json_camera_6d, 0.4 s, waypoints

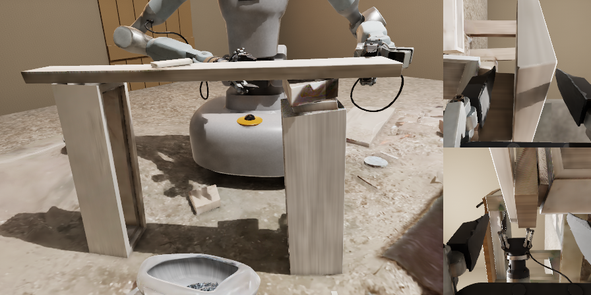R 95 -208 866, 53 27 -80, 12 91 39, 75. L 324 -181 688, -48 35 -80, -4 -93 -38, 58. Camera 643, -5 -91 -40
{"right": {"position": [0.095, -0.208, 0.866], "rotation": [-0.837, 0.308, -0.453, 0.123, 0.912, 0.392], "gripper": 0.075}, "left": {"position": [0.324, -0.181, 0.688], "rotation": [0.874, 0.148, -0.462, -0.042, -0.926, -0.376], "gripper": 0.058}}

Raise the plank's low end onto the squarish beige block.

{"right": {"position": [0.094, -0.208, 0.866], "rotation": [-0.837, 0.306, -0.453, 0.121, 0.912, 0.392], "gripper": 0.075}, "left": {"position": [0.349, -0.199, 0.728], "rotation": [0.875, 0.148, -0.462, -0.040, -0.927, -0.374], "gripper": 0.058}}
